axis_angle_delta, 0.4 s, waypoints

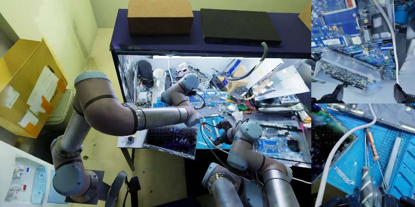R 285 -314 65, 21 12 -97, 51 -86 0, 35. L 640 -132 171, 69 -9 -72, 6 100 -6, 87. Camera -85 32 992, 54 3 -84, 8 -100 2

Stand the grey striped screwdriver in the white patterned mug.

right position: 0.0 0.0 0.0; gripper: 3.5
left position: -15.4 13.5 1.0; rotation: -0.03 0.54 0.84 14.3; gripper: 8.7
